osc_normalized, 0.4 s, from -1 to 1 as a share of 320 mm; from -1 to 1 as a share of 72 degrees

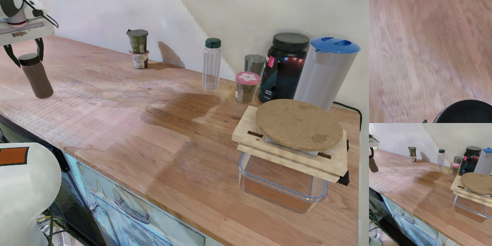R 406 524 150, 9 33 -94, 96 -27 -1, 64. Camera 1 -349 468, 68 40 -62, 49 -87 -1

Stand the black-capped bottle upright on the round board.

[-0.001, -0.002, 0.072, 0.002, -0.003, 0.001, -0.04]
